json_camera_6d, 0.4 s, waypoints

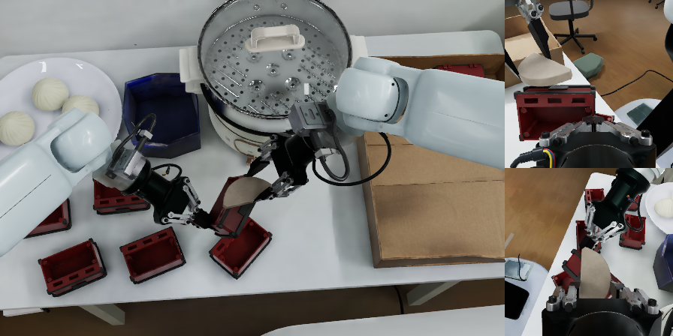R 2 34 951, -55 46 70, -30 -89 35, 45. L -66 110 999, 70 53 47, -43 85 -32, 3. Camera 1094, 0 -39 -92
{"right": {"position": [0.002, 0.034, 0.951], "rotation": [-0.781, 0.014, -0.624, -0.298, -0.886, 0.354], "gripper": 0.045}, "left": {"position": [-0.066, 0.110, 0.999], "rotation": [0.570, -0.022, -0.821, -0.427, 0.846, -0.319], "gripper": 0.003}}

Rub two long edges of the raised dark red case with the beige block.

{"right": {"position": [-0.001, 0.037, 0.956], "rotation": [-0.781, 0.012, -0.625, -0.301, -0.883, 0.359], "gripper": 0.000}, "left": {"position": [-0.066, 0.110, 0.999], "rotation": [0.570, -0.023, -0.821, -0.426, 0.846, -0.320], "gripper": 0.000}}
